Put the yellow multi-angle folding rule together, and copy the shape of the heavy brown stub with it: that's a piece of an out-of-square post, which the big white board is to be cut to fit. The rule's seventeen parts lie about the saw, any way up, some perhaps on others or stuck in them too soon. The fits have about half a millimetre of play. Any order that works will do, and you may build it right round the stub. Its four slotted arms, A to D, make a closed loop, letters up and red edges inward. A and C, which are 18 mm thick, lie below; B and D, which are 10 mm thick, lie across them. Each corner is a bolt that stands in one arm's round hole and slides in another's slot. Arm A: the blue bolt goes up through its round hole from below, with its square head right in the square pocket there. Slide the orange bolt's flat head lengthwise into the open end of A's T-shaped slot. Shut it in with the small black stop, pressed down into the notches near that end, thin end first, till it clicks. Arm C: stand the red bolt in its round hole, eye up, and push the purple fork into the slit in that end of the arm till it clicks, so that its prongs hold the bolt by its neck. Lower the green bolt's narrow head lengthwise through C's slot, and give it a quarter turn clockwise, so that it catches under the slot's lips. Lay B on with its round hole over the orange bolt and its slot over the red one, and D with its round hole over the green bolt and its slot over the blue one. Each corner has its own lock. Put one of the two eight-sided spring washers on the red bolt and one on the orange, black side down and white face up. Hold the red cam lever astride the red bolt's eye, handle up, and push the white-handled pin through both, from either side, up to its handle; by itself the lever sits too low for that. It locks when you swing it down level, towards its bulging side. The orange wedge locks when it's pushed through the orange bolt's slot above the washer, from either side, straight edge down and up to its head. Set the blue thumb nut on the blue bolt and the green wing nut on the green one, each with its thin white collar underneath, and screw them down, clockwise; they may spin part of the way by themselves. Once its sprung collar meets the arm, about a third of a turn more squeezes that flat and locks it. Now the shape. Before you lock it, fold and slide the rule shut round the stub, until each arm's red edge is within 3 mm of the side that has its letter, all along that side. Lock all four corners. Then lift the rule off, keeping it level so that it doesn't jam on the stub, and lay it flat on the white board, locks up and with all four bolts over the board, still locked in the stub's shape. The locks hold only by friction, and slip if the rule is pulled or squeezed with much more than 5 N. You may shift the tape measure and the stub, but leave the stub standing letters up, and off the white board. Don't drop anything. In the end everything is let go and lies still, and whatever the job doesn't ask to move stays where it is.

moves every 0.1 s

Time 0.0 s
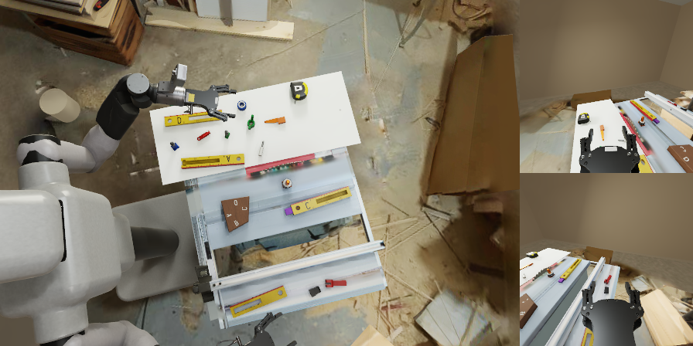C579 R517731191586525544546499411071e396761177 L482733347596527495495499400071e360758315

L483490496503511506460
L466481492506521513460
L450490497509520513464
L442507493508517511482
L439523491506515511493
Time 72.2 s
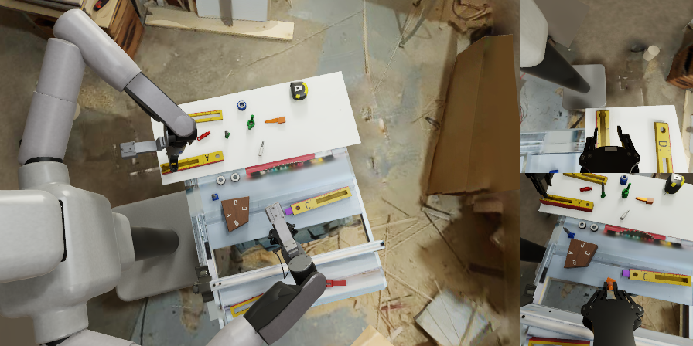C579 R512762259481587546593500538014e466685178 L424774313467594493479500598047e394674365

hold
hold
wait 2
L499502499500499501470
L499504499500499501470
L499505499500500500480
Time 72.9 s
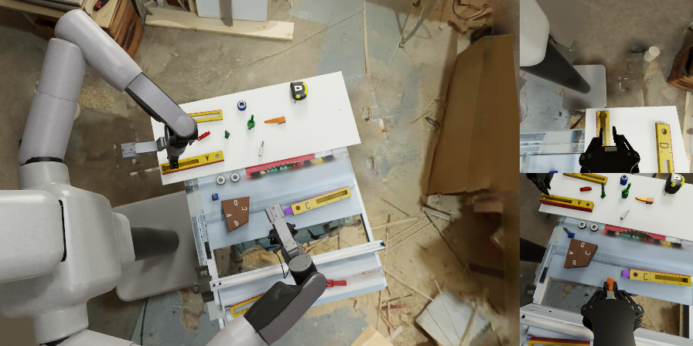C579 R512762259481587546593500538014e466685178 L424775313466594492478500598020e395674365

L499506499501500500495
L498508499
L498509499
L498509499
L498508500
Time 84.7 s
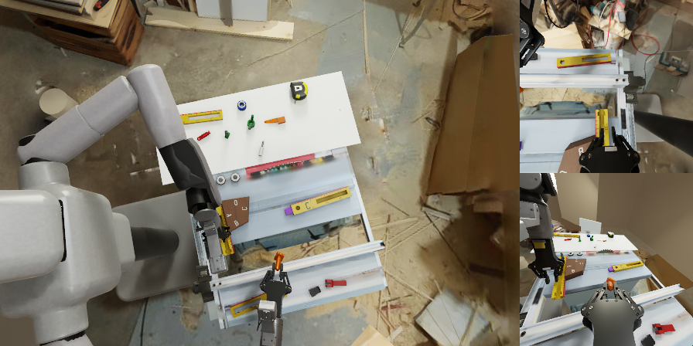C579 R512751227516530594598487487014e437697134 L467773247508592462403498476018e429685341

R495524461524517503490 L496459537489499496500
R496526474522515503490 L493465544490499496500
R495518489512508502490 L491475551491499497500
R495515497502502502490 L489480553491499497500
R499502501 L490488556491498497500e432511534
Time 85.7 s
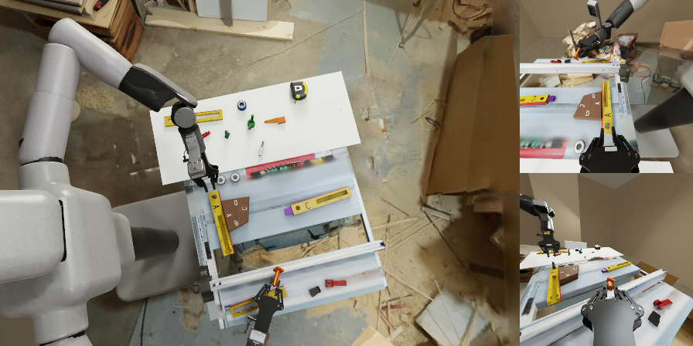C579 R511758218532507595595494469014e432704131 L460766287518571432403500475018e382688370

L501510495
L500504499
hold
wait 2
L503505499500499501504
L504511497
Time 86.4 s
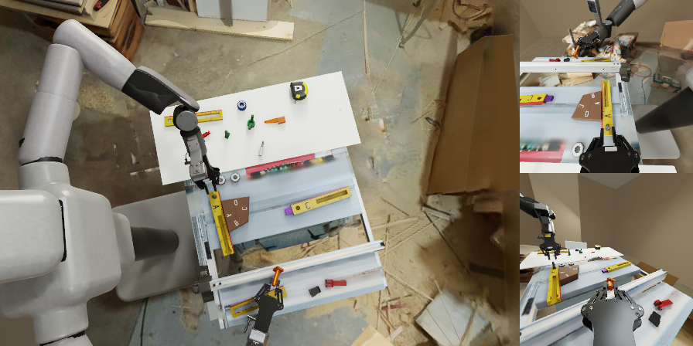C579 R511758218532507595595494469014e432704131 L461769286518571432403500475019e385689369

L502514494
L501514494
L500509496
L500508497
L501508497
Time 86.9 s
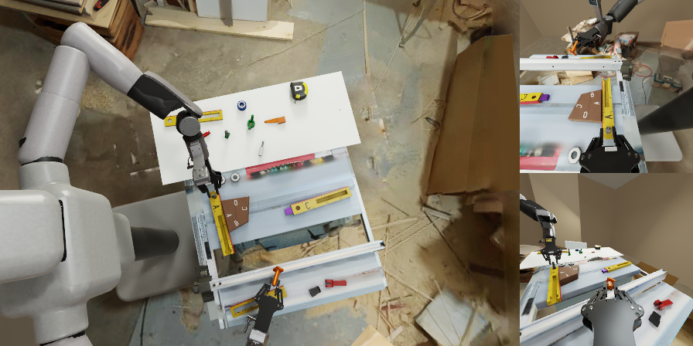C579 R511758218532507595595494469014e432704131 L461774283518571432403499474021e388690369

L501508496
L501507497
L501506497
L501507497
L500506497
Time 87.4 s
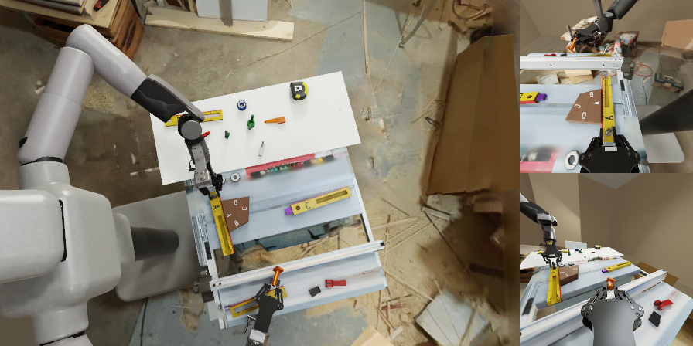C579 R511758218532507595595494469014e432704131 L462778282518571432403499474021e391691368

L500504498
hold
hold
hold
hold
L500500500500500500479
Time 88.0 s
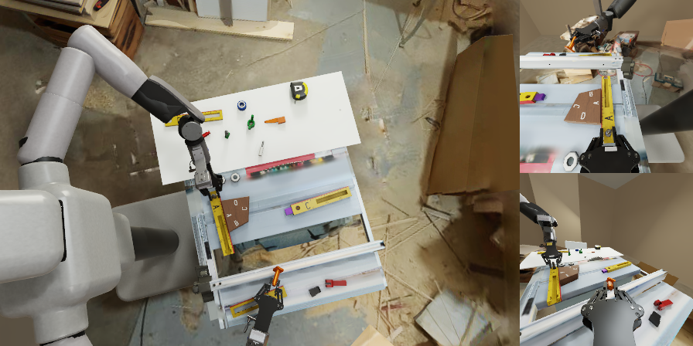C579 R511758218532507595595494469014e432704131 L462779282517571432403499475017e391692368

L500500500500500500479
L500500500500500500488
L500499500500500500488
L500499500500500500488
L500500500
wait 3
R492488502489491499490
R485475504478482498490
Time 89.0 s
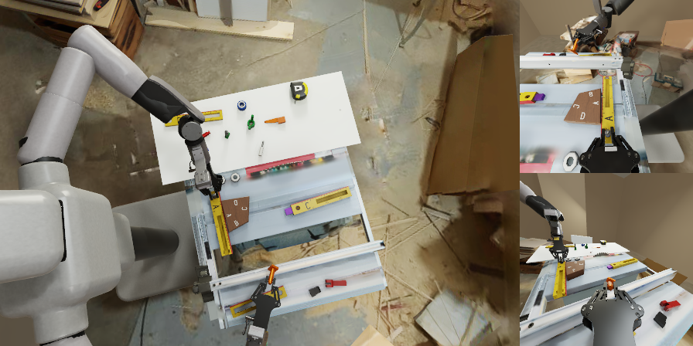C579 R506758220521519596598493480014e432702131 L462779282517571432403499475013e391692368

R480468506476480495490
R470477511476480494490
R458495514476479495490
R455503516476479495490
R456513515477480496490
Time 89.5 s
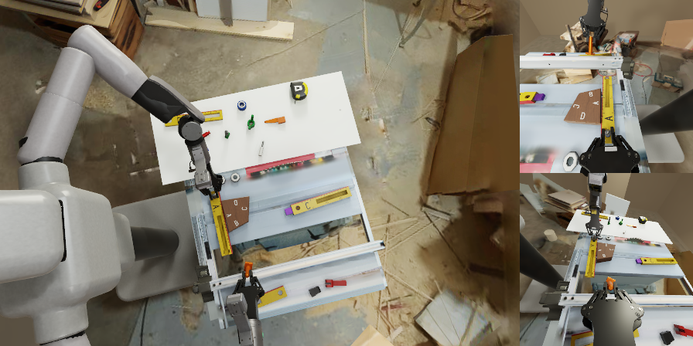C579 R487756225490561579597487522014e431694129 L462779282517571432403499475013e391692368

R459516516479481496490
R466523513480482497490
R472526510480482498490e525506519
R482527507482484498490e528507522
R488526507484486499490
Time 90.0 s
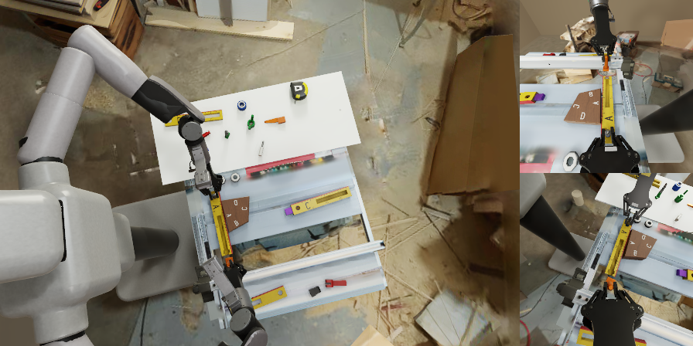C579 R473769229474585546584497554014e441695136 L462779282517571432403499475013e391692368

R494523502490492500490
R499518502498498500490
R501512499
R499505498
hold
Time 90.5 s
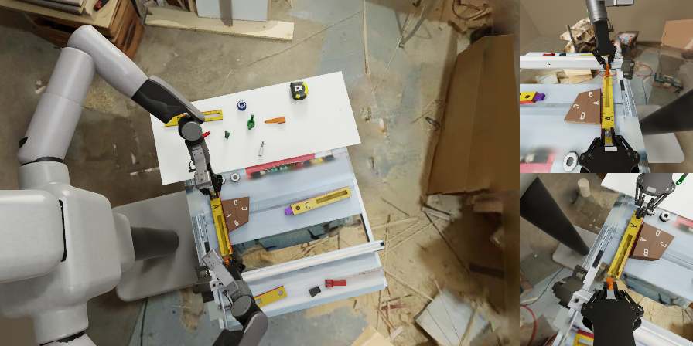C579 R472775230472587540582500558014e446696140 L462779282517571432403499475013e391692368

hold
R501500501
R501499503
R501499502
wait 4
R501499502501502499490
R501499503501504498490
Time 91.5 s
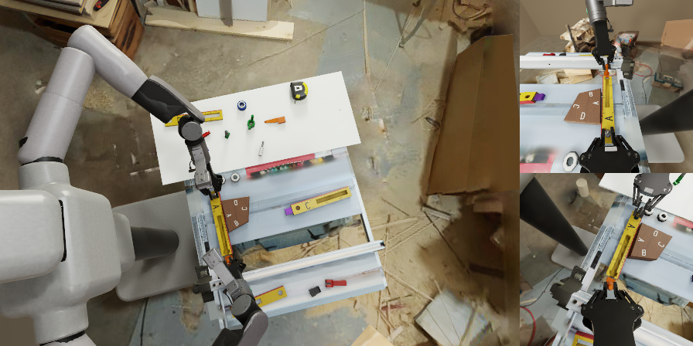C579 R473775231474587541583498556014e446696141 L462779282517571432403499475013e391692368

hold
hold
hold
hold
R498501499500501501490
R497501499500501502490
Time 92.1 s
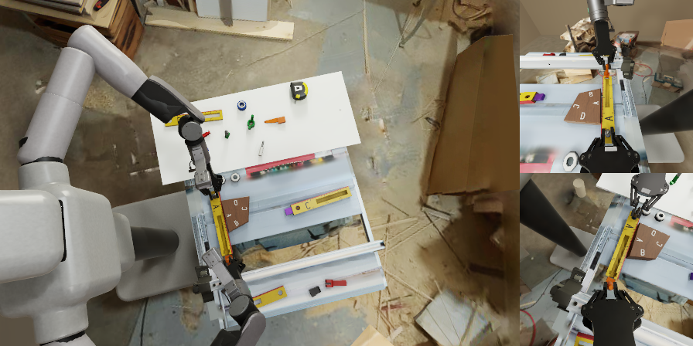C579 R472775231474587542584498554014e445696140 L462779282517571432403499475013e391692368

R498501499
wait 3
R500501500
R501502501500499501490
R500501504
R499501506
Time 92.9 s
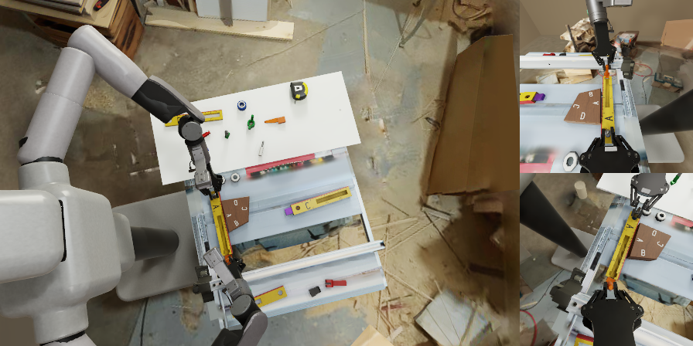C579 R472776232473587542584500555014e446696141 L462779282517571432403499475013e391692368

R498500507
R498500507
R498500505
R498500504e503495502
R498500503e502495502
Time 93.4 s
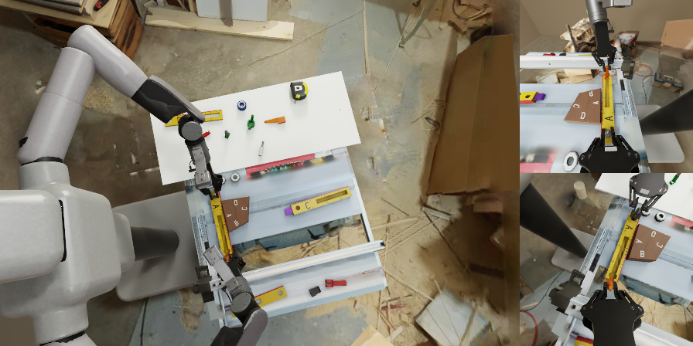C579 R472776233473587542584500554014e446696141 L462779282517571432403499474013e391692368

R498500503
R498500503
R498500503
R498500503
R498500503
R498500503
R498500503
R498500503
R498500503
R498500503
R499500501
R500500498
R501501496
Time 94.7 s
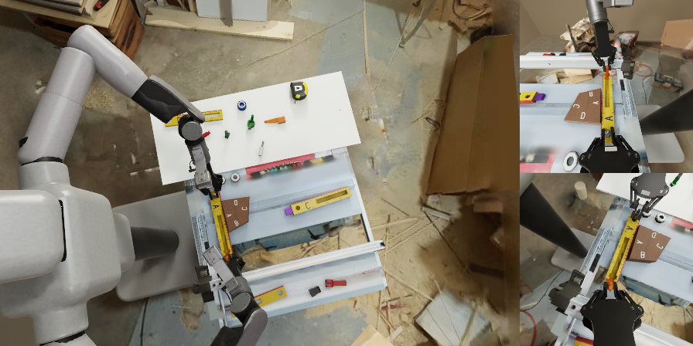C579 R472776233473587542584500555014e446695141 L462779282517571432403499475013e391692368

R502501494
R502501493
R503500494499501500490
R502500496
R502500498
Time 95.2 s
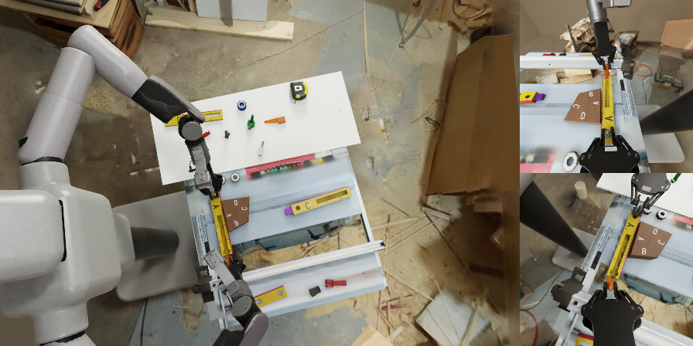C579 R473776230472587542584501554014e446695140 L462779282517571432403499475013e391692368

hold
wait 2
R501499500501499499490
R501498501502499498490
R501498501
R500499500
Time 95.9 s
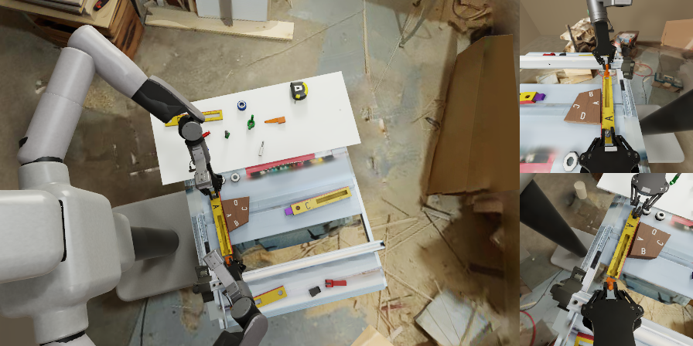C579 R473776230473586543584499555014e445695140 L462779282517571432403499475013e391692368

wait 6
R500500503
R500499505499500501490
R499500507
R499499508
R498500507
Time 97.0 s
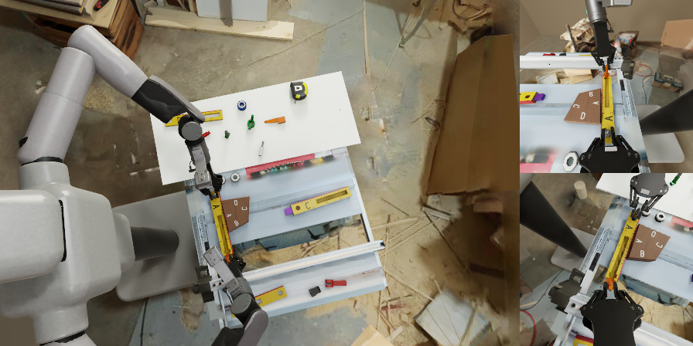C579 R473776232473587542584499555014e447695141 L462779282517571432403499475013e391692368

R498500506
R498500503
R499500502
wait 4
R498500505
R497500509
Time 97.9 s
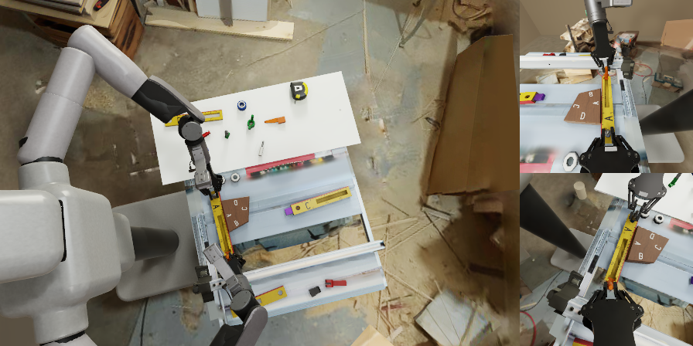C579 R472775235473587542584500554014e448695142 L462779282517571432403499475013e391692368

R497500511
R496500511
R496500513
R496499515
R495499517
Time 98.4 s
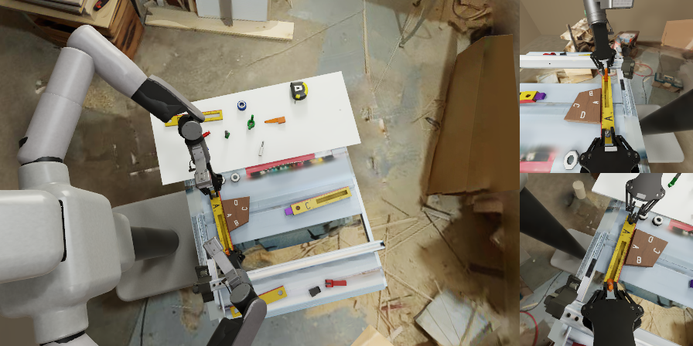C579 R472775238473587541584501554014e449696145 L462779282518571432403499474013e391692368

R494500519
R494500518 L500500498
R493500520503498499490 L500500498
R492500522503498499490 L500500497
R491500524503498500490e509498512 L500500496
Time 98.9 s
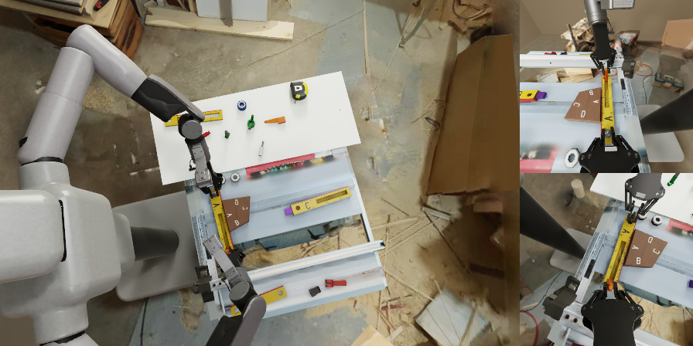C579 R472775238474588540585500553014e450696145 L462779283518571432403499474013e391692368

R491500526503498500490e511498514 L500500496
R490500528503497500490 L500500496
R489500530503497500490 L500500496
R489500531503497500490 L500500495
R489500531503498500490 L499500495
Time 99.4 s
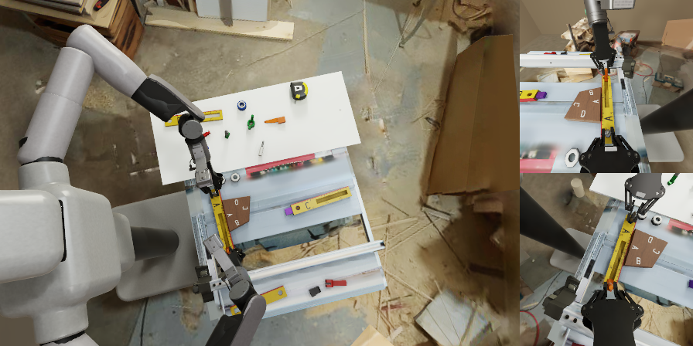C579 R473776239475588540585501553014e450694145 L462779283518571432403499474013e391692368

R489500531503498500490 L499500495
R489500531503497500490 L500499495
R489500531504497501490 L500499495
R489500531504497501490 L499500495
R489500530504497501490 L499500495
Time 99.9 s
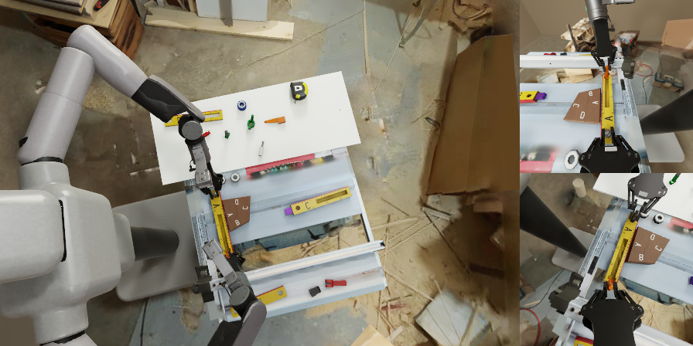C579 R473775237475588540585501553014e449694144 L462779283518571432403499474013e391692368

R500500500500500500490 L499500498
R500500500500500500490 L500499498
R500501507 L500500495
R496500505 L500500496
R497499501 L499499496
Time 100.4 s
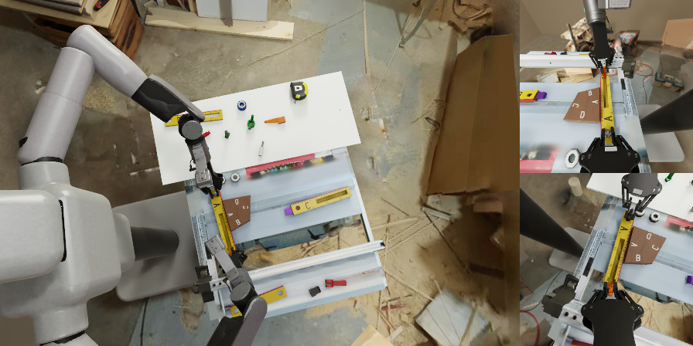C579 R474775238476589540586500551014e450694145 L462779283518571432403499474013e391692368

R497499501 L499499496
R497499502 L499499496
R498500499 L499499496
R499500497 L499499496
R500500495 L499499496
R500500494 L499499498
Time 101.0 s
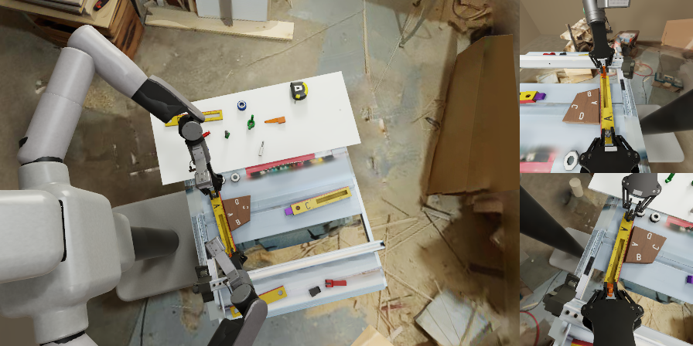C579 R474775237475588540585500552014e450694144 L462779282517571432403499474013e391692368

R500500496
R500501498
hold
hold
R500501497505498503490
R500500494510495506490
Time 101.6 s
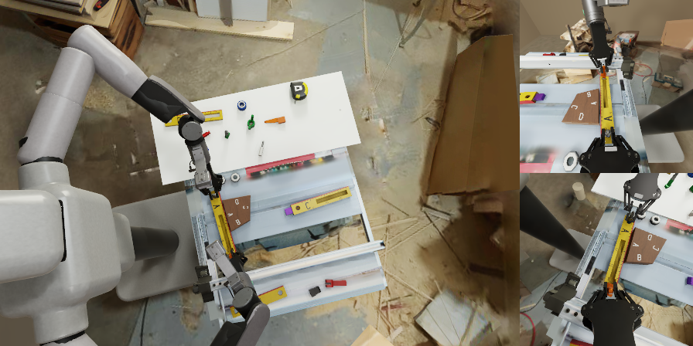C579 R474775236472585544584499555014e449695144 L462778282517571432403499475013e391692368

R502501492512496508490
R503502492511496508490
R502503494506498505490
R502502495507498505490
R500500496511496507490
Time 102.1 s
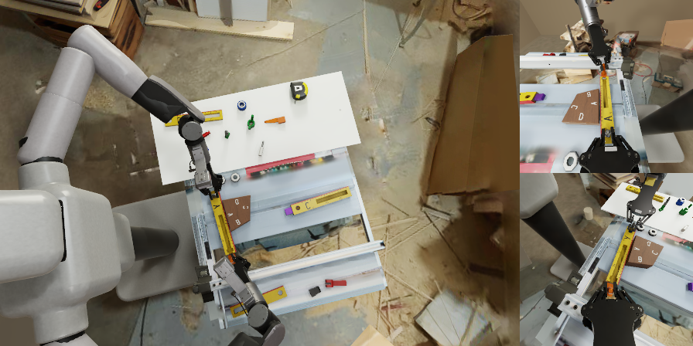C579 R474774233459572556580498561014e448698143 L462778282517571432403499475013e391692368

R502503495507498505490
R501503498e503497503
Re503494502
hold
hold
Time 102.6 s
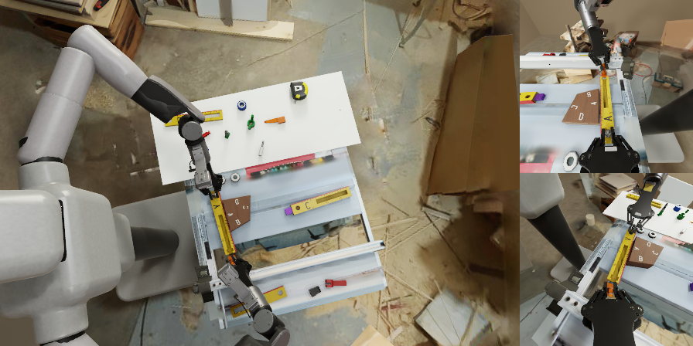C579 R475775232456568558579498561014e449698144 L462778282517571432403499475013e391692368

hold
hold
R500500503496502496490
R499500505493505492490
R496497504493505492490
R497498501497502496490
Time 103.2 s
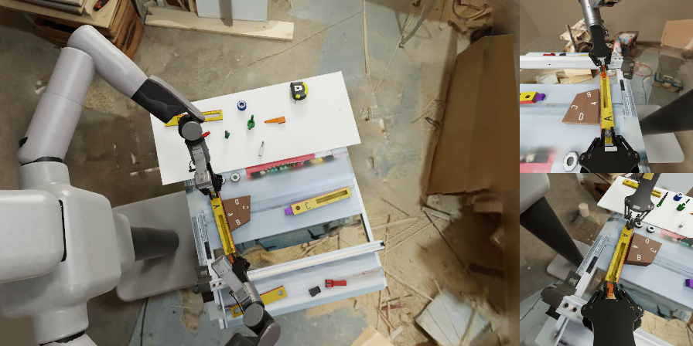C579 R474775234466576555582496557014e447696142 L462778282517571432403499475013e391692368

hold
hold
hold
hold
R500502498497501499490
R500503498494501498490
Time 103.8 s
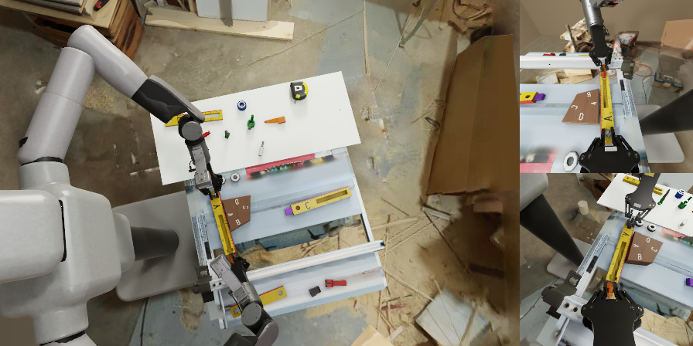C579 R474776233467578553583497556014e447695142 L462778282517571432403499475013e391692368

R499500500496500499490
R499498502
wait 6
R499500501501500500490
R499499503
R498499504
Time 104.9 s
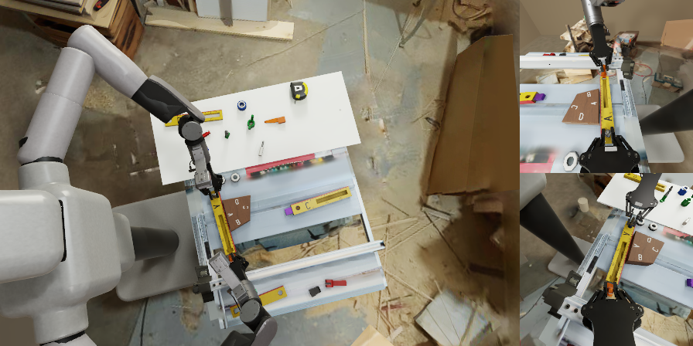C579 R474775234467579552582497557014e447695142 L462778282517571432403499475013e391692368

R498500505
R499501503
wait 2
R499501500
hold
R499500500
R499499499e501494501
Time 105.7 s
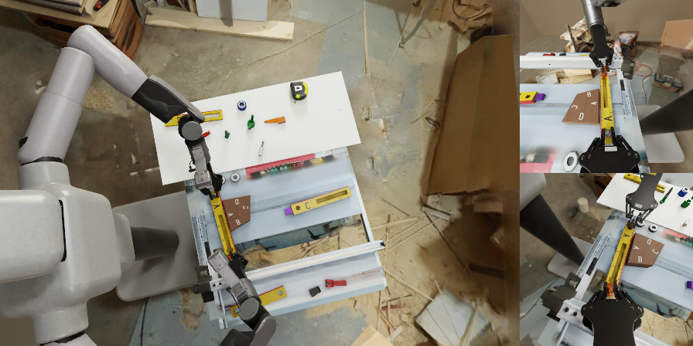C579 R473775235467579552582497556014e448695142 L462778282517571432403499475013e391692368

Re501493501
R501498499
R502498501
R502499501
R502500501
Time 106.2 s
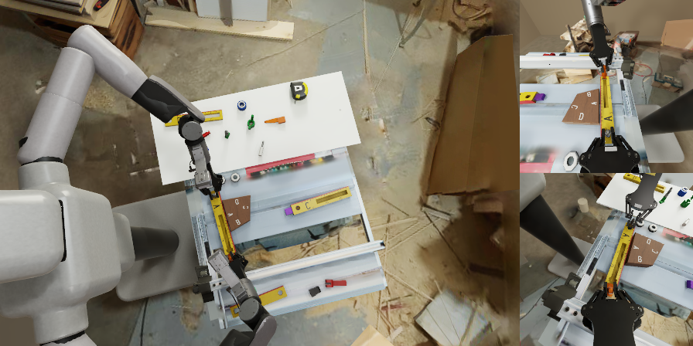C579 R473775235467579552583497556014e448693143 L462778282517571432403499475013e391692368

R502501501
R502501500
R501502500
R500503500
R498503499
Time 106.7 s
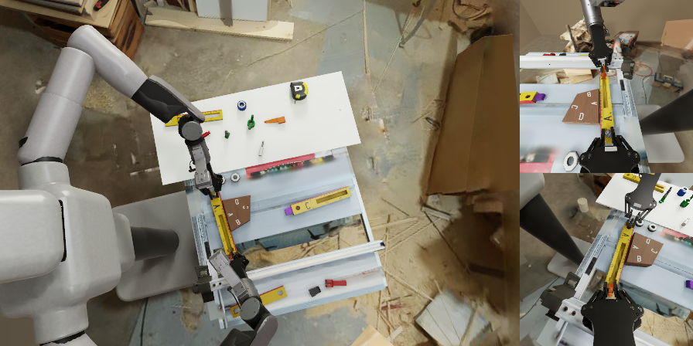C579 R474775235468579552582497556014e448693143 L462778282517571432403499475013e391692368

R498503499
R497502499
R496502498
R496501498
R497500498e500494500
R499499498e501493501
